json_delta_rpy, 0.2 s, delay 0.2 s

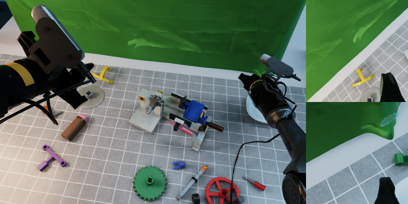R 617 -289 86, 70 -29 -65, -49 -86 -14, 29. L 373 179 362, 84 -21 -50, -49 -71 -52, 27. Camera 93 -7 661, 57 9 -82, 16 -99 0

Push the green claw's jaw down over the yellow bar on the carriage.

{"right": {"position": {"x": 0.8, "y": 0.3, "z": -2.9}, "rotation": {"roll": -0.1, "pitch": -0.1, "yaw": 0.3}}, "left": {"position": {"x": -27.9, "y": 12.8, "z": -33.1}, "rotation": {"roll": -7.5, "pitch": 2.7, "yaw": 5.3}, "grip": 0.26}}
